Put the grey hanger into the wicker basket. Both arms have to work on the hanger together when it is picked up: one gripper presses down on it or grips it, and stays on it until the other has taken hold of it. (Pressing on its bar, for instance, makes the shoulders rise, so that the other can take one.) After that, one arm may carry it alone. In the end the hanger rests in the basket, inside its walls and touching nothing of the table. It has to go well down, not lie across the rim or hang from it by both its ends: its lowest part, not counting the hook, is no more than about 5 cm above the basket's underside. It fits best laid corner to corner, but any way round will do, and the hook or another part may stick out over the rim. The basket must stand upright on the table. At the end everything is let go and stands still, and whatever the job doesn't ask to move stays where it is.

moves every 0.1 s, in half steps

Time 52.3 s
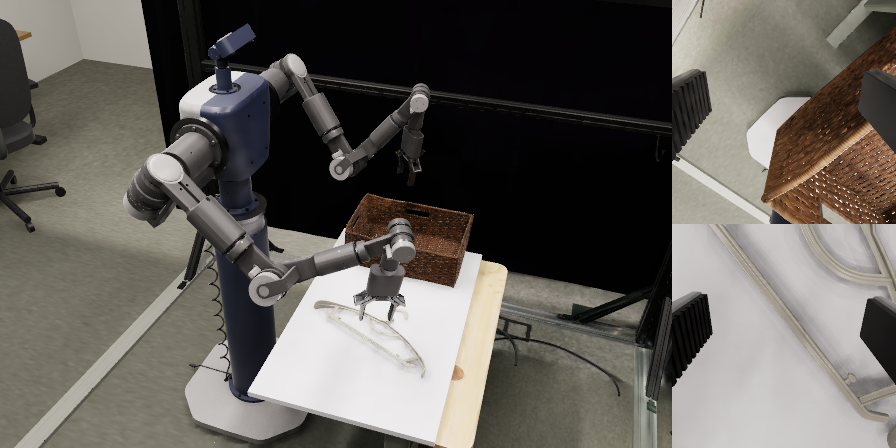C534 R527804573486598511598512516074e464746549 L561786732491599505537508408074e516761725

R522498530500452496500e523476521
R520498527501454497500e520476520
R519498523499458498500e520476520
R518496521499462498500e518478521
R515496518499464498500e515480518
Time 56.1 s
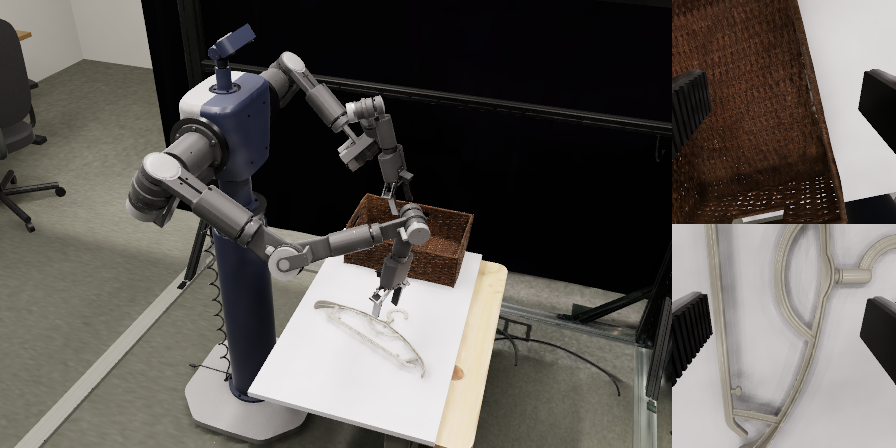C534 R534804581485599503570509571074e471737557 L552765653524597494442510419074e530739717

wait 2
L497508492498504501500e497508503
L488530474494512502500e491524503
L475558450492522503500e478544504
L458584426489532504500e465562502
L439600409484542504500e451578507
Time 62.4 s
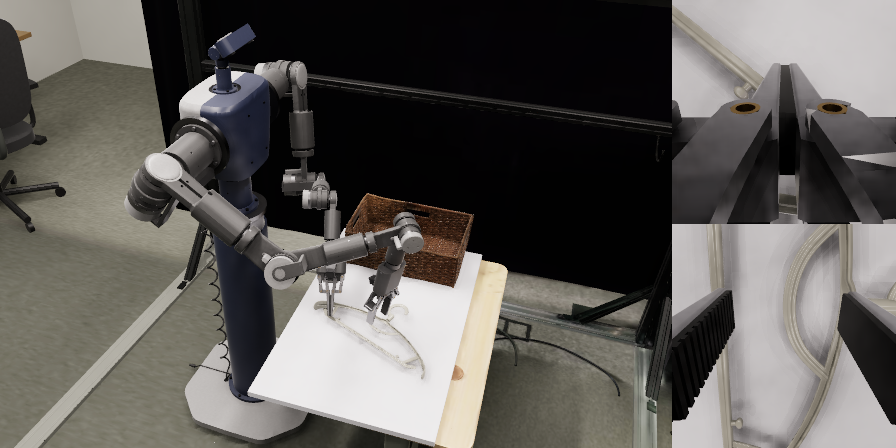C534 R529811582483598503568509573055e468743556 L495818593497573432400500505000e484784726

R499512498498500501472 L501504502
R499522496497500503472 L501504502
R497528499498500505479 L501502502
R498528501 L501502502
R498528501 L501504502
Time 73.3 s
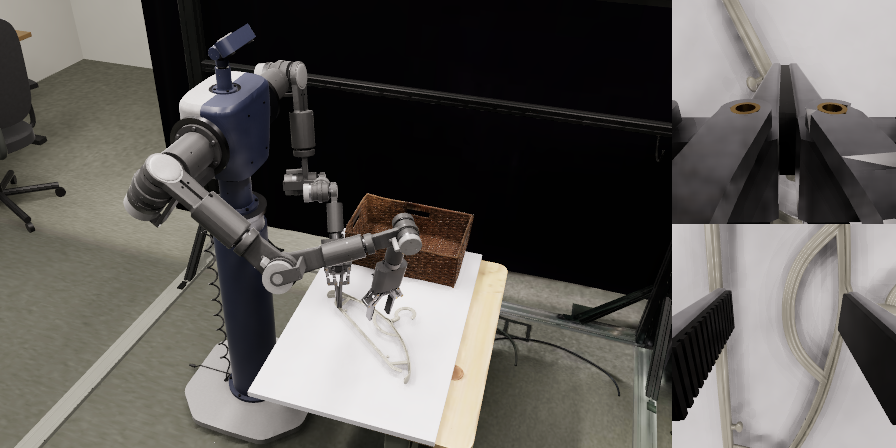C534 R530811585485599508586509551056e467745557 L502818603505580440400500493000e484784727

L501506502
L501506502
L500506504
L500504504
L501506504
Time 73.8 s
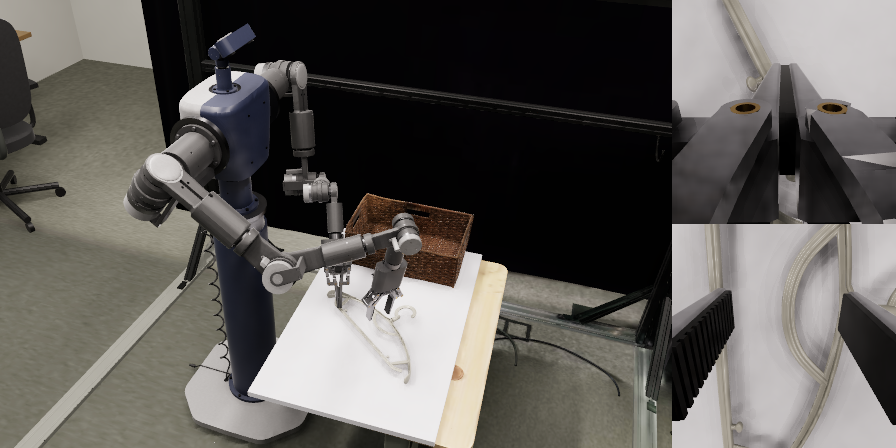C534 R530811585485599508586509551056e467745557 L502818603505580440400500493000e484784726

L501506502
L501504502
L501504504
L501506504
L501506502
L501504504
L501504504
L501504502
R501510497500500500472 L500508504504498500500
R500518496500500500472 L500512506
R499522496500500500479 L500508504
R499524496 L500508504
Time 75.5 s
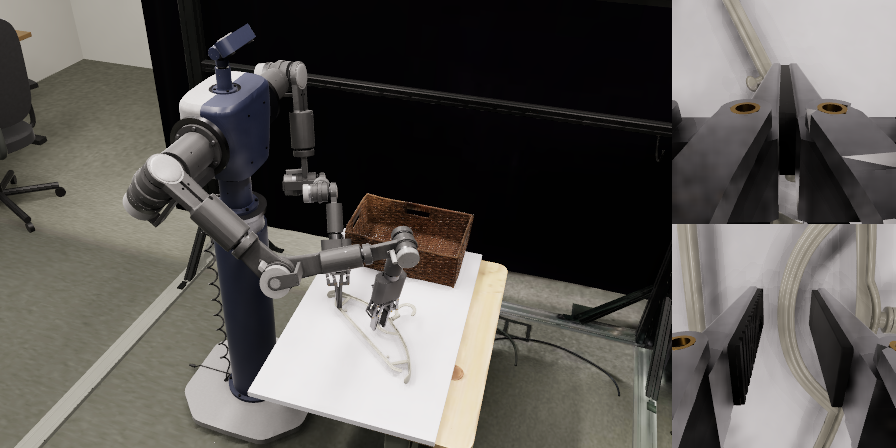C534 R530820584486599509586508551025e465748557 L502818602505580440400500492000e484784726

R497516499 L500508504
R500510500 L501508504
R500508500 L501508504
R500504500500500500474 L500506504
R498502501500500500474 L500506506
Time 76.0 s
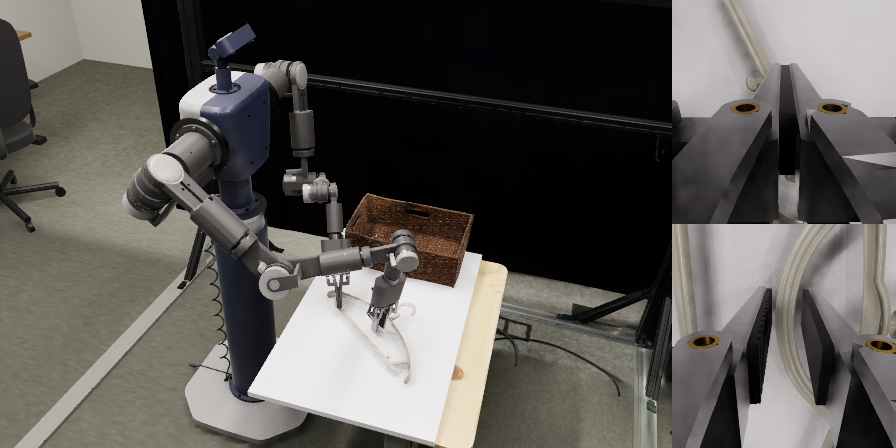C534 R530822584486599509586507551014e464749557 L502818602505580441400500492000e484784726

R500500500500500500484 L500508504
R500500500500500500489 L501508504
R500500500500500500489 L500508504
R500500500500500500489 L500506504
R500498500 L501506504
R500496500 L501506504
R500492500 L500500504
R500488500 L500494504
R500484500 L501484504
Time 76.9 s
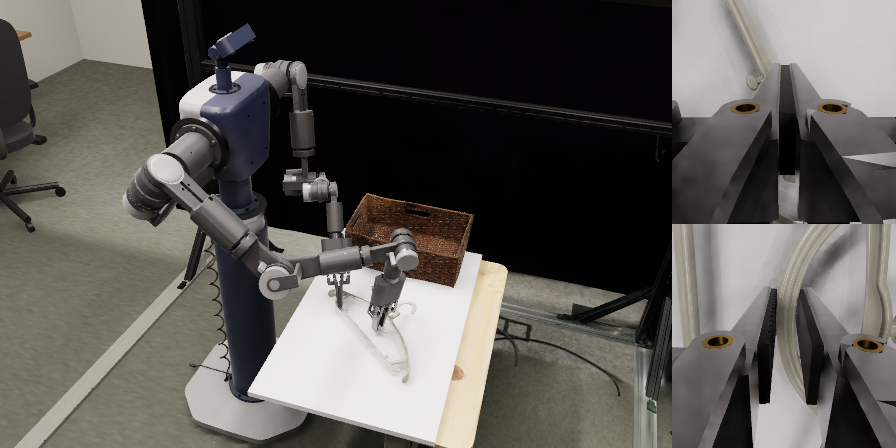C534 R530821584486599509586507551011e464749557 L503818604505581442400501492000e484783726

R502482499 L500474500
R502488499 L499482498
R502488499500506500490 L501480497
R500488500500514500490 L502474499
R500492500500508500490 L501480497
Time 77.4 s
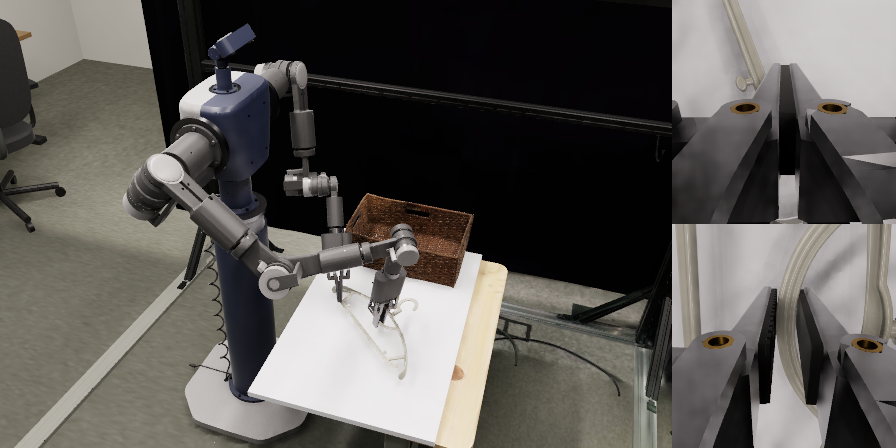C534 R531818584487599509588507546011e465748557 L503814604505582443400500492000e486782724

R500486500500514500490 L499480496500502500500
R500476500500526500490 L499476498500504500500
R503484501500516500490 L501480497
R502484499500516500490 L502480499e523490498
R500476500500526500490 L499474498500504500500e528486494
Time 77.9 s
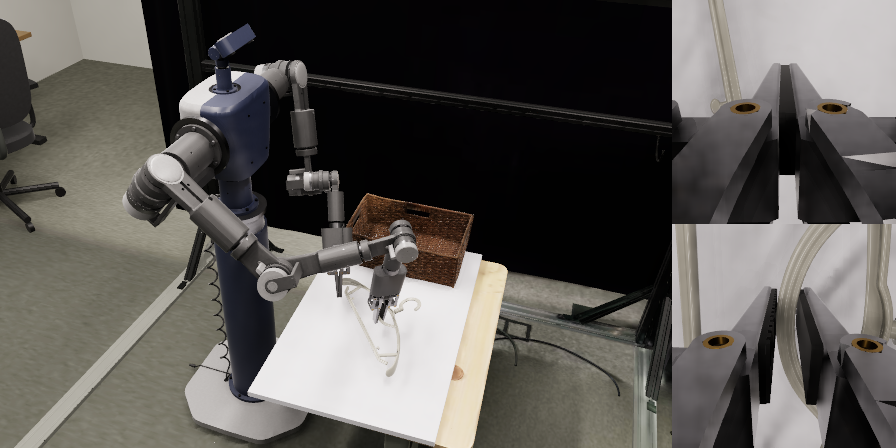C534 R530813584488599511595508529011e464749556 L502808604503582442400499494000e488780722

R500484500502516499490 L504482499
R500486500502516499490 L504482499499504498500
R500478500500526500490 L500476500
R502484499500516500490 L501480497
R502484499500516500490 L501480497500504500500
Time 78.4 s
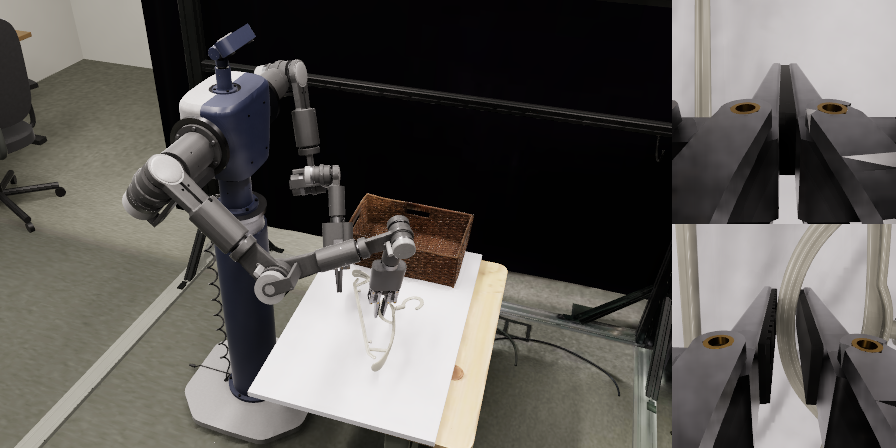C534 R531808584491599514599508511011e464750556 L502804604502582443400500497000e492778721

R500478500500526500490 L499474498e528484494
R501484502500516500490 L503480497e525486499
R500484500500516500490 L504480499499504498500
R500478500500526500490 L500476500500506500500
R503484501502516499490 L502480499
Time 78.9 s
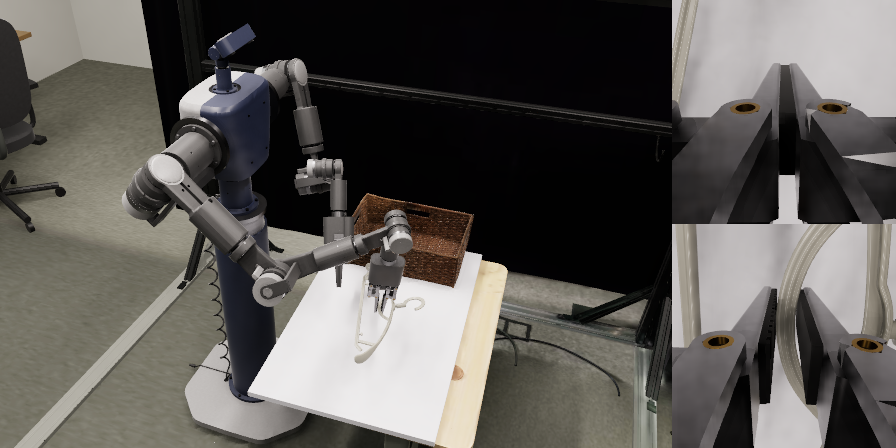C534 R531804584493599515599508491011e464750556 L502799604500582443400500500000e496775719

R501484502502516499490 L504480499
R500478500500526500490 L501474497500504500500
R500484500500516500490 L501480497e525486499
R500484500500516500490 L501478497497502499500e528484500
R500478500500526500490 L504476500499504498500
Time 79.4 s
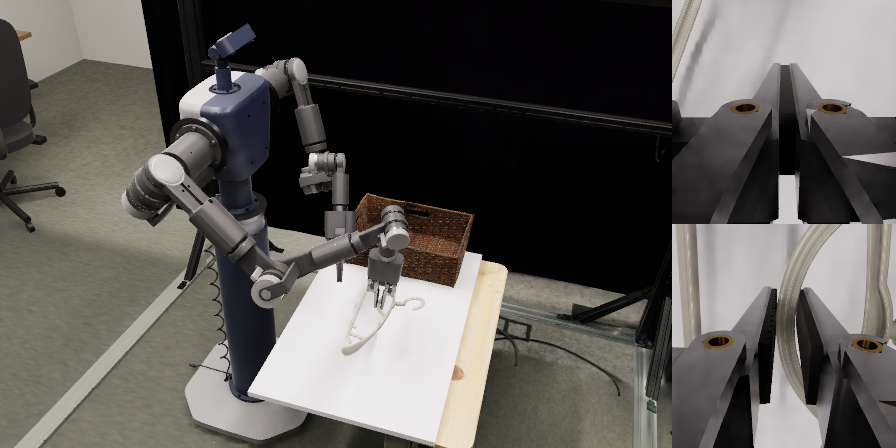C534 R531799584496599516596509472011e463751557 L502794604498582442400500503000e500772718

R501484502500516500490 L502484499
R501484502500516500490 L502480499500504500500
R501476502500526500490 L500474500
R503484501501516497490 L503480497
R503484501501514497490 L501480497499504498500e525482499
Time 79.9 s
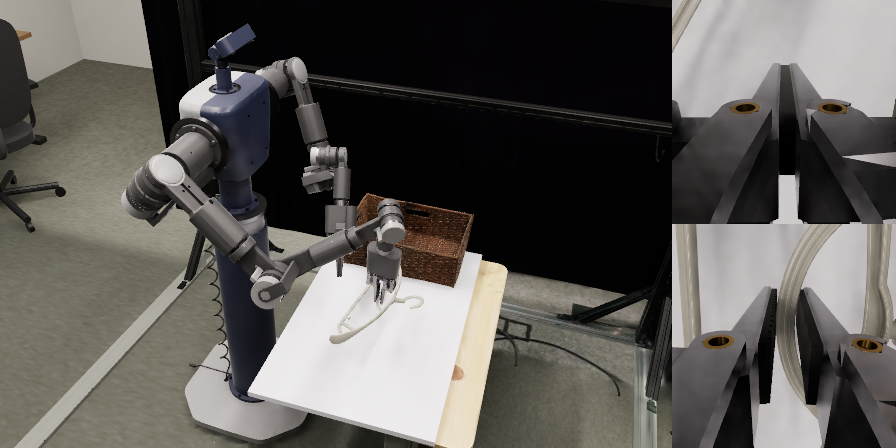C534 R531794584499599517589508456011e464751558 L502789604496582443400500506000e503769716

R500478500500522500490 L499474498e532476499
R500484500500512500490 L506482500
R501494502 L502492499
hold
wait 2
L511498502e503498501
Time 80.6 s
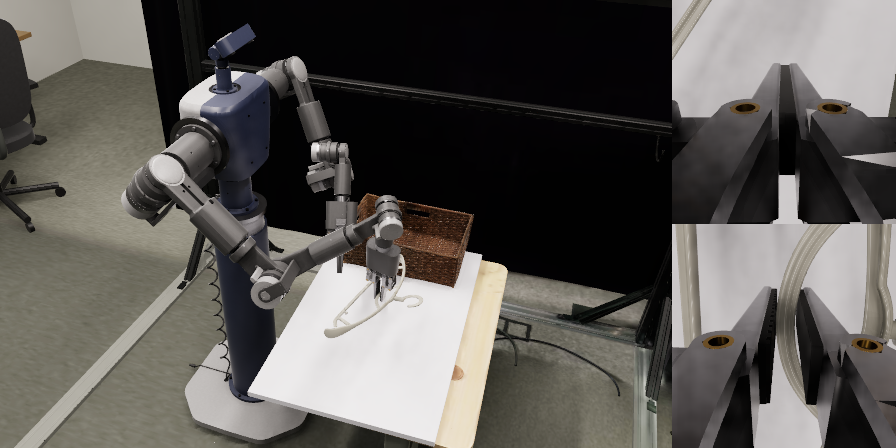C534 R531792584500599517586508449011e464751559 L503786604496582442400500507000e507766716

L541494508501494497500e508496504
L586488519504486494500e517490505
L628478534505478492500e524484506
L662468553507470489500e529480509
L685460575508464486500e531476510
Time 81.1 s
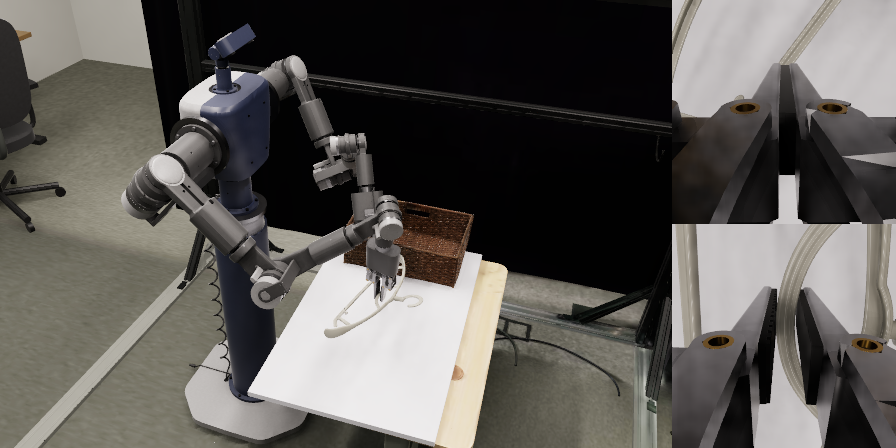C534 R531792584500599517586508449011e464751559 L532781613512584448401508489000e512763717

L698450598509458488500e536472512
L702442626510454492500e541466513
L698436651511452494500e541462513
L682432672509448497500e541460513
L660432691507446502500e541456513
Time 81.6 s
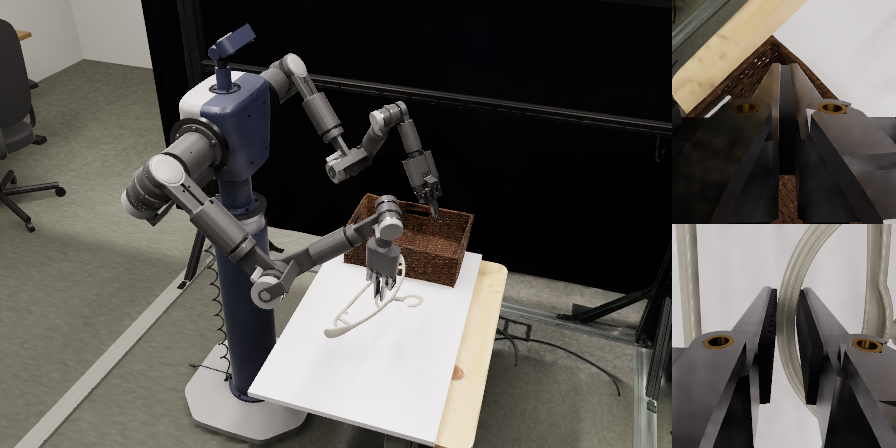C534 R531792584500599517586508449011e464751559 L582767652536588468416516449000e522754720

L631436701505446509500e541454513
L597444705503446514500e538450511
L563450701500448517500e536450510
L532458686498450522500e534450511
L504468667493454526500e531450510
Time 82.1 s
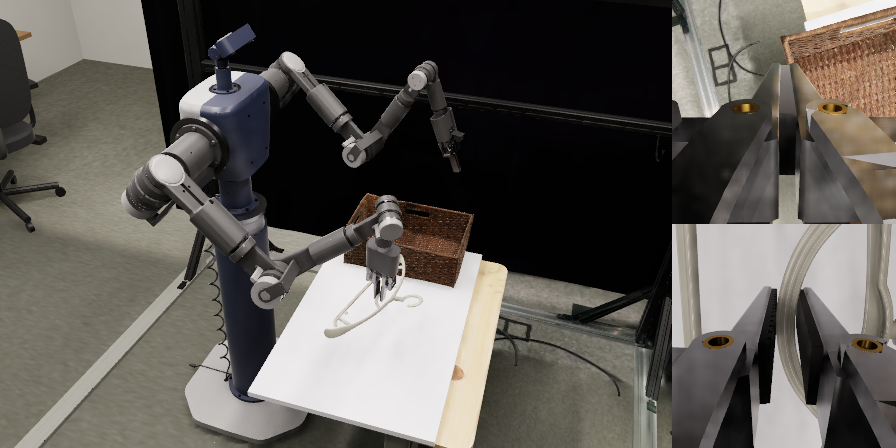C534 R531792584500599517586508449011e464751559 L600755703531594487446506416000e530743723

L480476644489460528500e526452507
L463482620485464529500e522456507
L454486594483470528500e519456506
L450488572482476526500e517460505
L448490551482480526500e514464503
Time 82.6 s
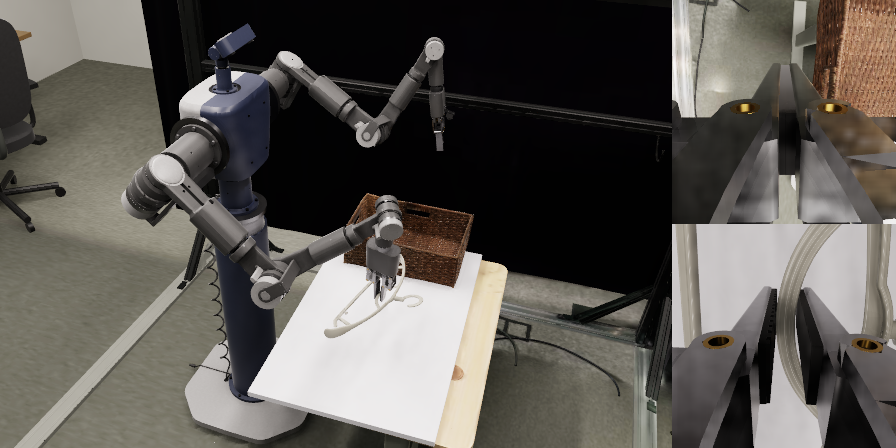C534 R531792584500599517586508449011e464751559 L588752730510598481473484405000e535732725

L454490536483484523500e512468504
L461490523485488516500e510476503
L471492515489492510500e504482500
L483496506494496507500e502490499
L494498502e502496499
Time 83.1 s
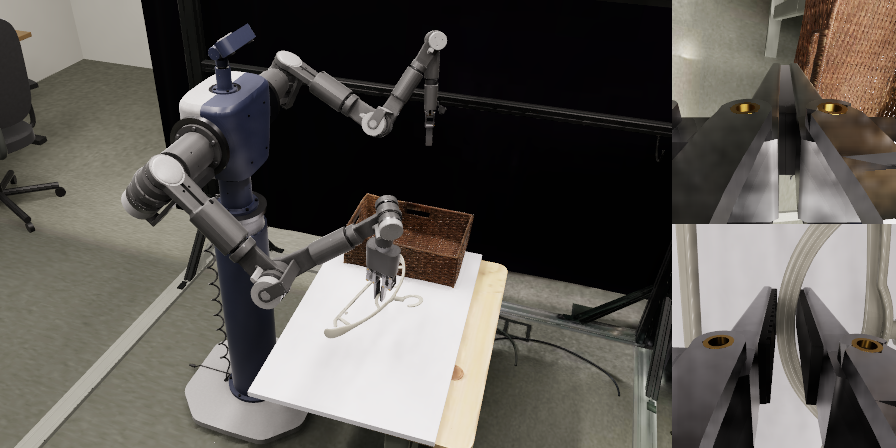C534 R531792584500599517586508449011e464751559 L580750735500596472483473405000e537727725

hold
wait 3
R503500503e501500502
R510498509502504499490e503496503
R520492520503510497490e507494506
R531488531502514495490e508490510
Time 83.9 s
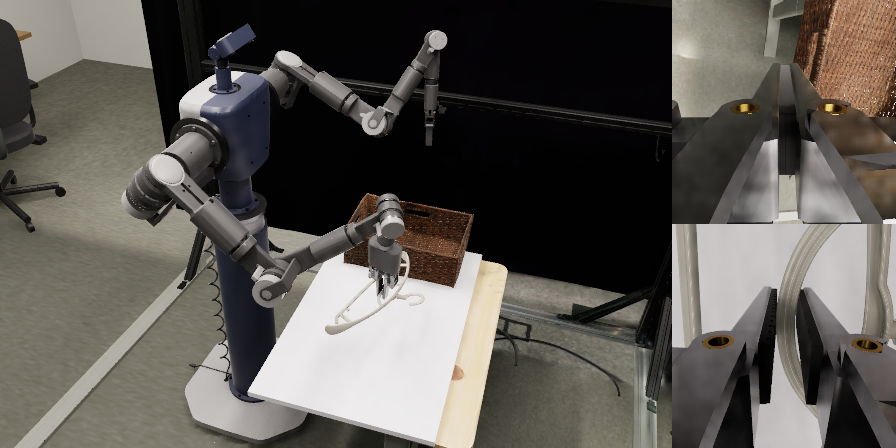C534 R534791586502598518583508445011e465750560 L580750735500596472484473405000e537727725

R539484543504516492490e511486513
R548480555505518492490e514482516
R551476564507522491490e518480519
R557470573509524490490e518476521
R559466580511526490490e519474523
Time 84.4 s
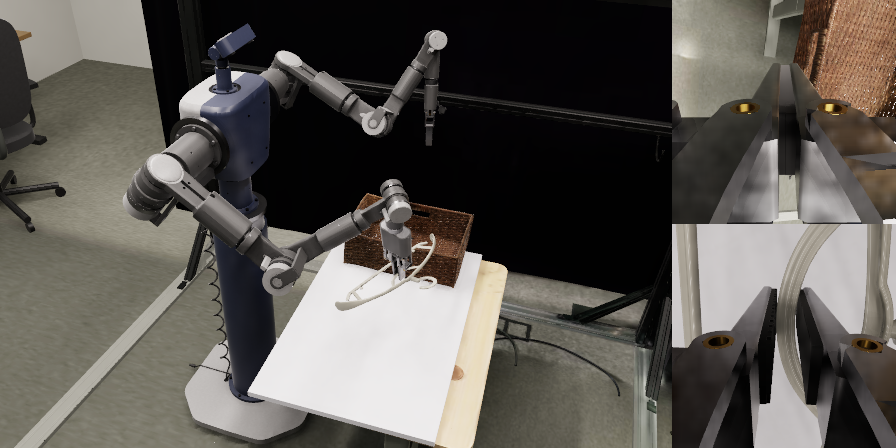C534 R547785602515596523570506428011e469745565 L580750735500596472484473405000e537727725

R560460587514528491490e520472525
R558456594516530492490e519470527
R557452598518532491490e519468527
R555450603521530492490e519468527
R549448605521530494490e517466530
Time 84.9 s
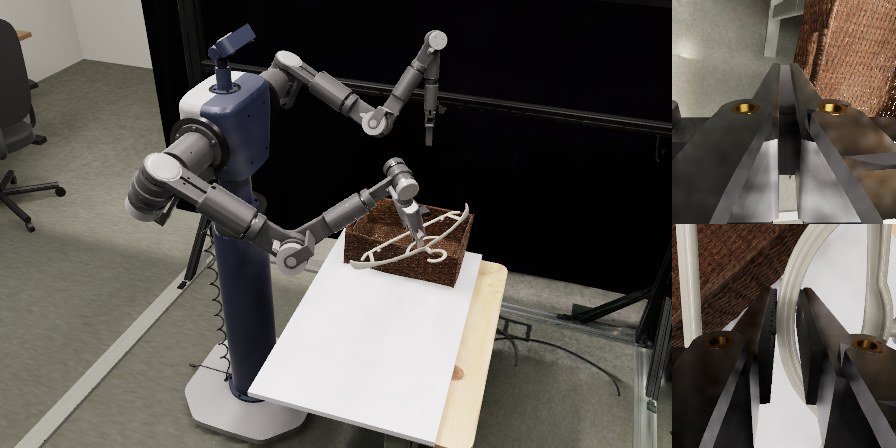C534 R563774627530590532545516412011e474737571 L580750735500596472484473405000e537727725

R546446607524532495490e515466531
R541444606524532495490e515466529
R536446604525530499490e513466529
R533446601527528499490e513466529
R527446597528526500490e510468528
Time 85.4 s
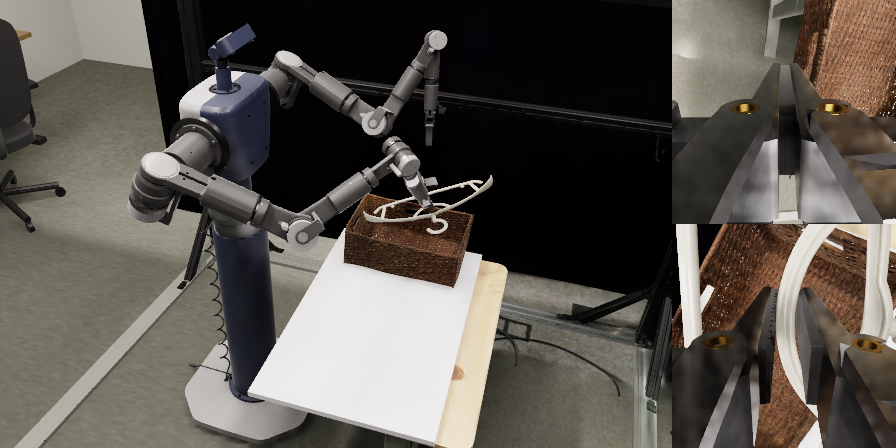C534 R574760654542580542517539409011e477729579 L580750735500596472484473405000e537727725

R522450590526524501490e510468528
R518452585525524504490e508468527
R515456575523520504490e507470525
R513458570520518503490e506474521
R509464560520516503490e504478518
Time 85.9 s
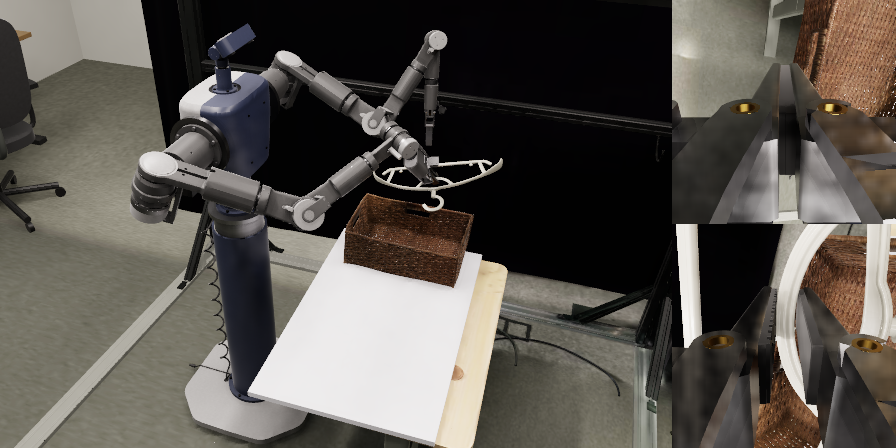C534 R578748674550571550497559419011e479722585 L580750735500596472484473405000e537727725

R506470551516512503490e503484514
R505478537511510502490e502486512
R502482529509508501490e501490508
R502490516506504500490e501496504
R500496506e501498502
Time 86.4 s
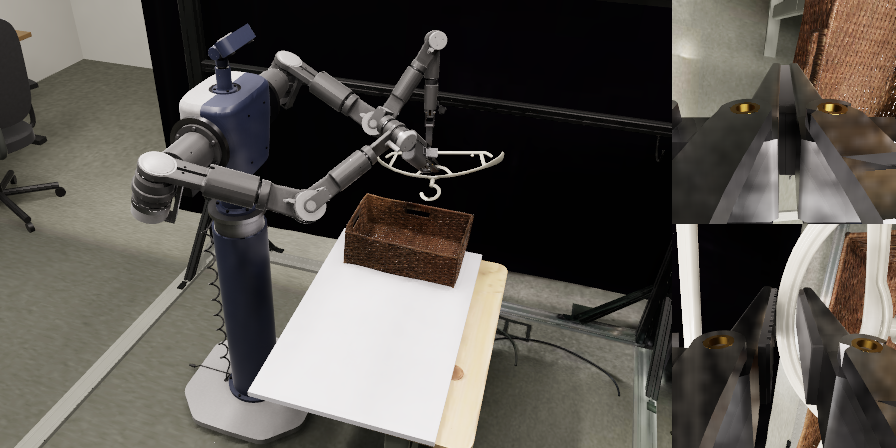C534 R579744682552567553491566426011e479720587 L580750735500596472484472405000e537727725

hold
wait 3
R508526497497502499490e497510499
R521590492496504495490e489546493
R526664490494504489490e474588486
R510716492493502486490e460616483
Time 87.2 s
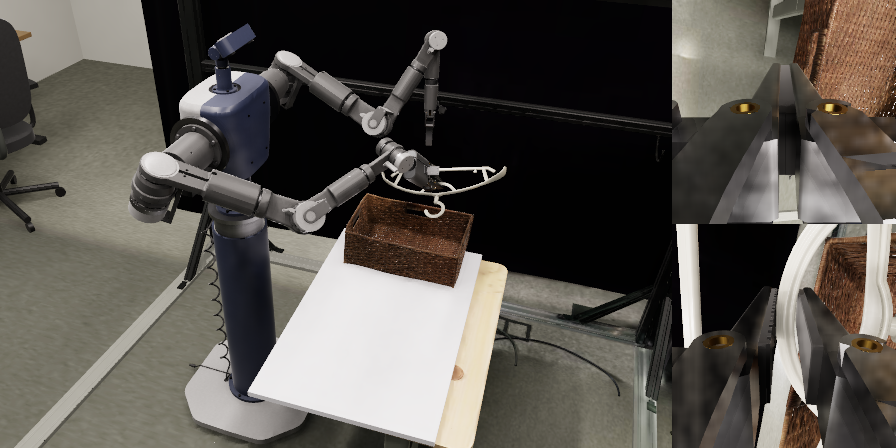C534 R584764682559564550494565424011e476730586 L580750735500596472484472405000e537727725

R481726501493498486490e449620483
R459698511494496489490e450602486
R461632510495496493490e464564494
R478558504e484528497
R494514500
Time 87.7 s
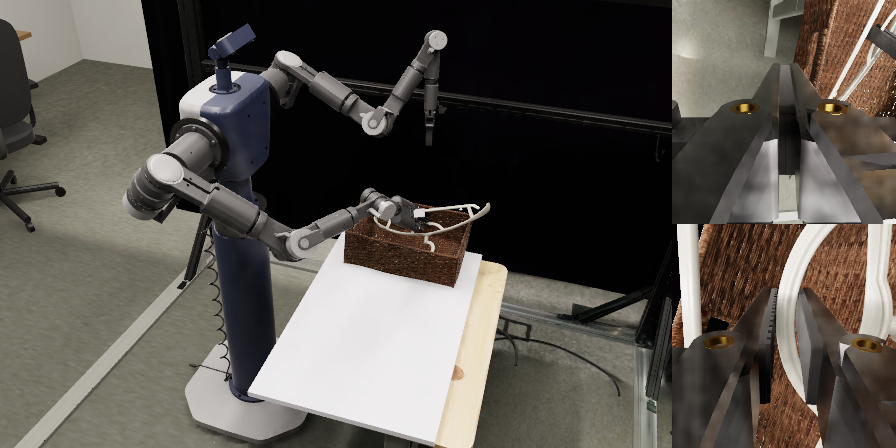C534 R578798683562561548501562421010e467748584 L580750735500596472484472405000e537727725

hold
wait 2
R496512501
R494522502
R492526503
R492526503
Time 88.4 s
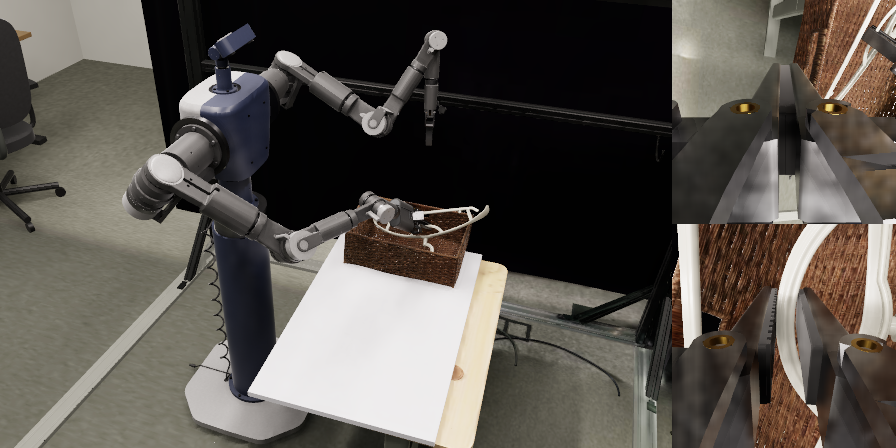C534 R578802683563561548501562421010e466750584 L580750735500596472484472405000e537727725

R494518502
R494514502
R494514502
R496514501
R496510501
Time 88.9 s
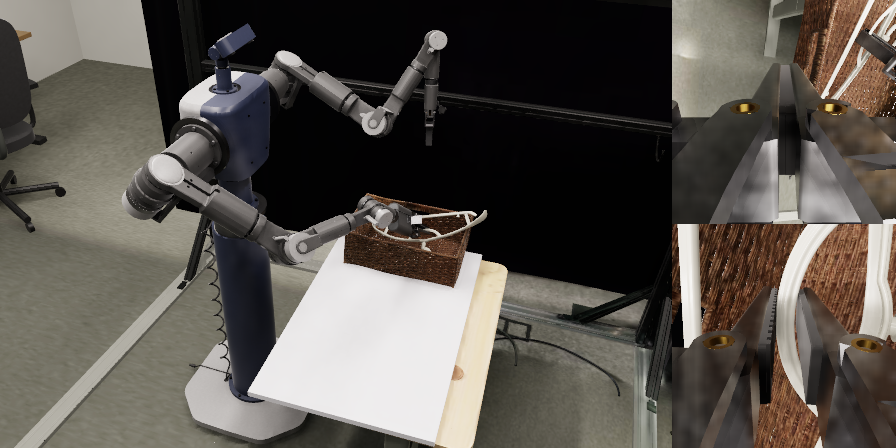C534 R577805683563561548501562421010e465751584 L580750735500596472484472405000e537727725

R499506503501500502521e504494499
R501502502501500502521e506492498
R502498499500500500519
R500498500500500500506
hold
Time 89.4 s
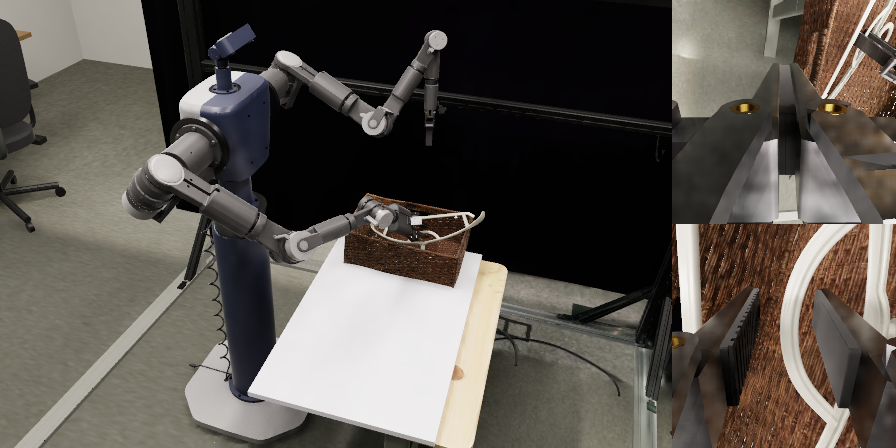C534 R577806683562561548500562421029e466751584 L580750735500596472484472405000e537727725

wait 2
R496496495
R491492493
R488488490
R484486487
R486482486
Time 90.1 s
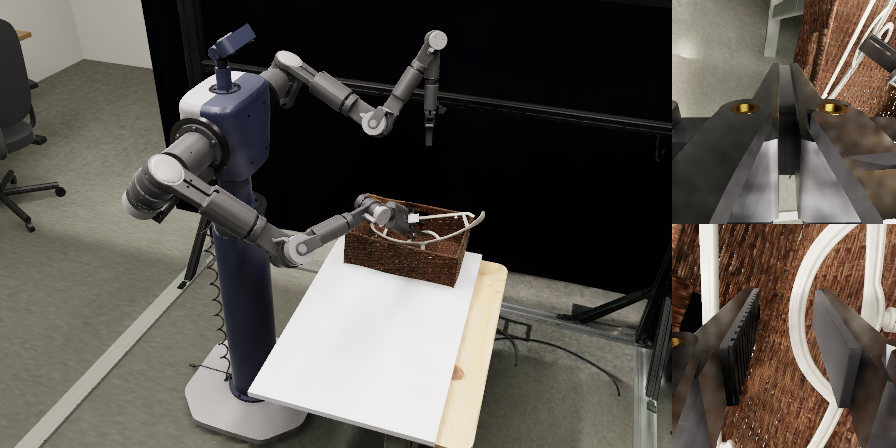C534 R574803682562561549500562422029e465751580 L580750735500596472484472405000e537727725

R486480486
R493488492
R499496496
hold
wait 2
R499490496e502498495
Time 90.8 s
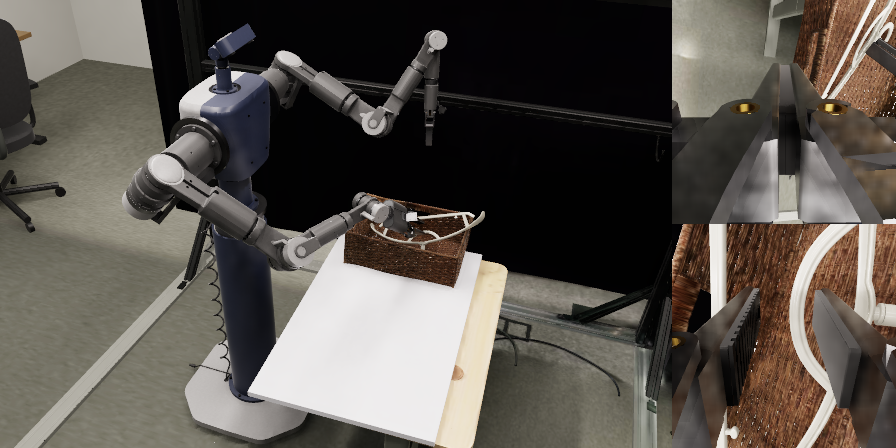C534 R572800681562561549500562422029e465751577 L580750735500596472484472405000e537727725

R490464491e503494480
R480432480503500501500e507488461
R467408469e507482444
R459396458e506478436
R449398453e504476435
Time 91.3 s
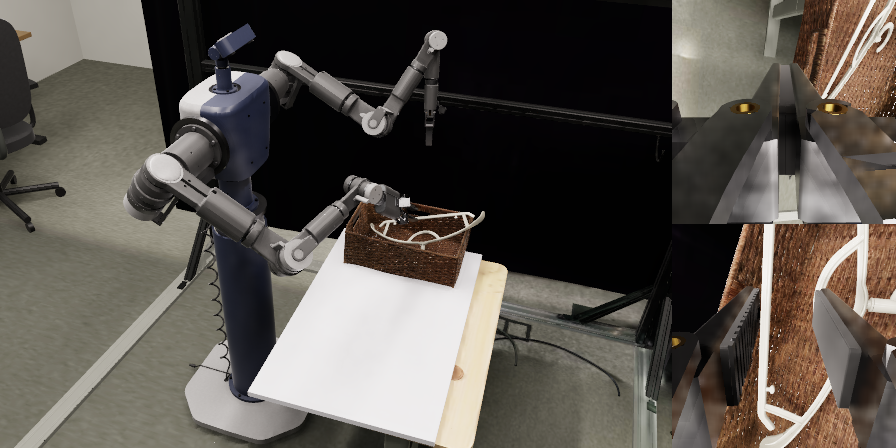C534 R563781674561562549499563422029e467748567 L580750735500596472484472405000e537727725

R449412453e502476437
R455432459497500497500e501480451
R473458472e499486468
R490482489e499494485
R499496496
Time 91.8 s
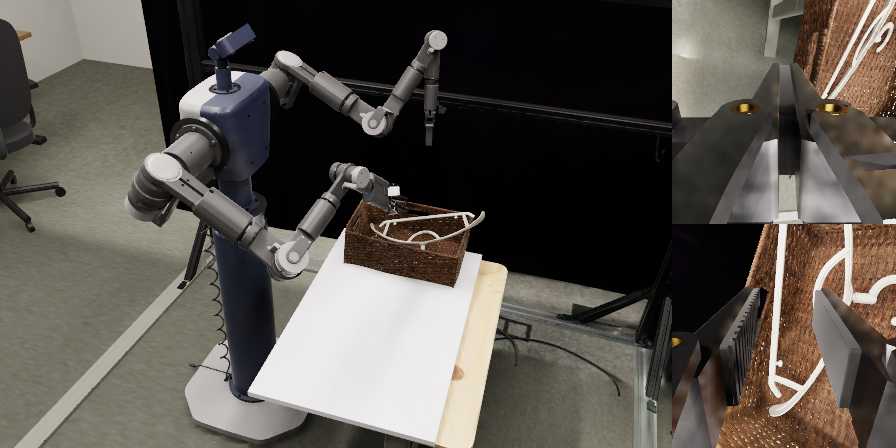C534 R555769667562561549500562421029e467744558 L580750735500596472484472405000e537727725

hold
hold
hold
hold
hold
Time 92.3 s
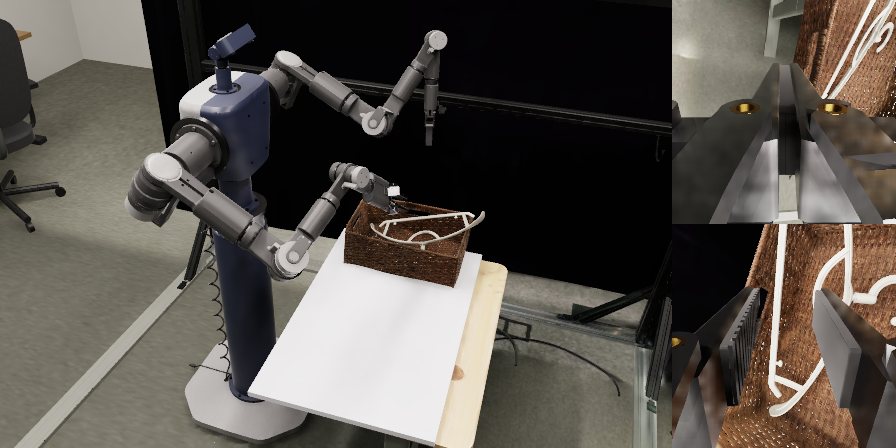C534 R555769667562561549500562421029e467744558 L580750735500596472484472405000e537727725

hold
hold
hold
hold
hold
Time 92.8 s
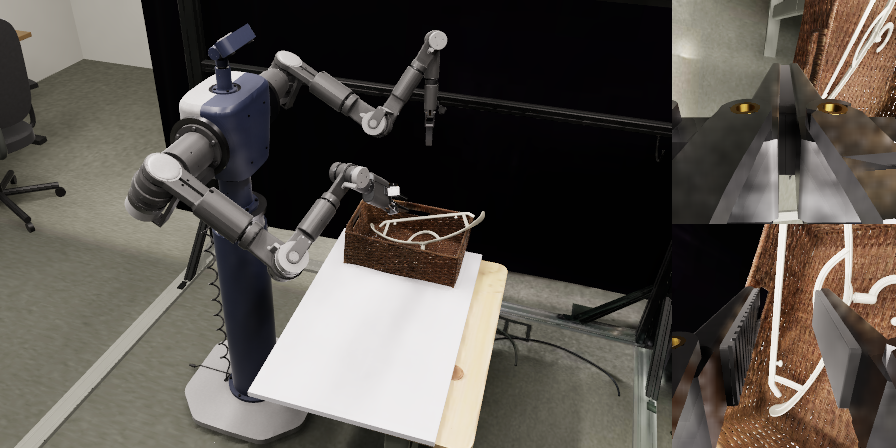C534 R555769667562561549500562421029e467744558 L580750735500596472484472405000e537727725

hold
hold
hold
hold
hold
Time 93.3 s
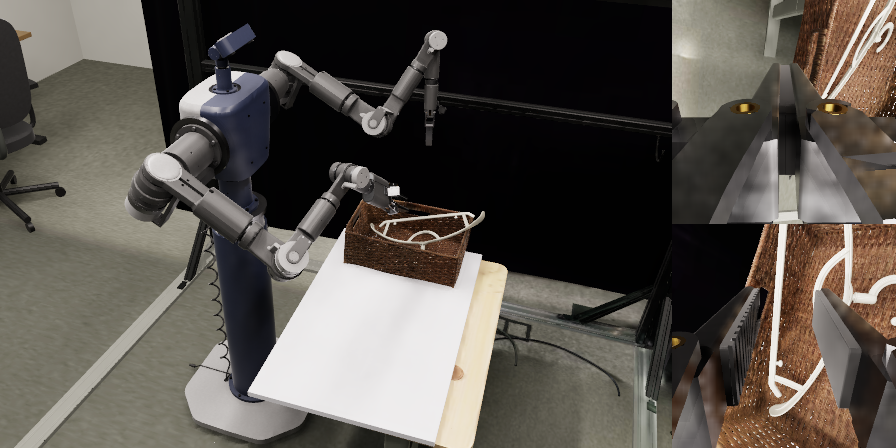C534 R555769667562561549500562421029e467744558 L580750735500596472484472405000e537727725

done
